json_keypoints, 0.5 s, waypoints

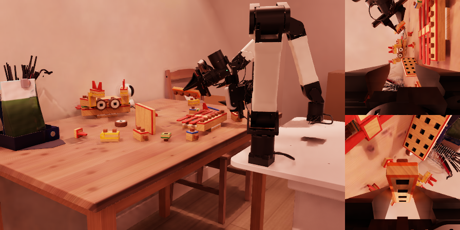R 453 -33 136, 68 55 -49, -1 67 74, 31. L 228 102 160, 94 -28 -19, -20 -1 -98, 47. Camera -296 1139 334, 56 -80 -21, -82 -58 0
{"right": {"points": [371.5, -98.4, 193.9, 453.6, -49.8, 116.8, 452.9, -15.5, 154.6]}, "left": {"points": [115.1, 135.6, 183.1, 221.4, 101.7, 127.4, 234.7, 102.1, 193.5]}}

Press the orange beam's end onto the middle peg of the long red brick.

{"right": {"points": [324.3, -70.9, 194.8, 403.1, -0.9, 134.3, 404.8, 16.4, 168.9]}, "left": {"points": [119.1, 120.9, 171.3, 226.2, 81.4, 121.1, 238.9, 89.9, 187.2]}}
